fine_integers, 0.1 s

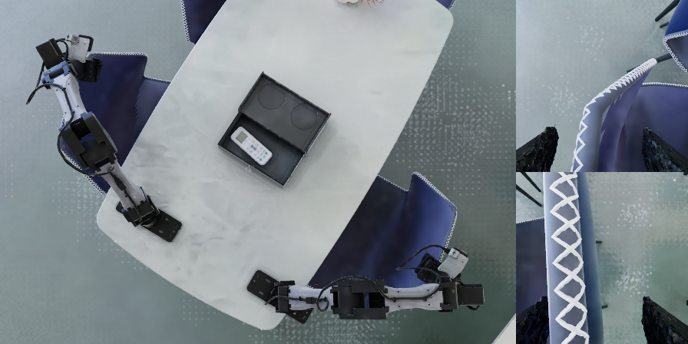R 312 -561 61, 51 12 -85, 0 -99 -14, 65. L 303 624 66, 53 11 -84, 30 -95 6, 65. Camera 22 -139 1835, 14 8 -99, 51 -86 0
31181,-56148,6128,-28977,514,-7997,6519,30305,62418,6619,-29523,-4782,-8819,6521

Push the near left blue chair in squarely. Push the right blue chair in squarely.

30812,-55914,7105,-28983,304,-8397,6622,30314,62435,6671,-29507,-4782,-8831,6579
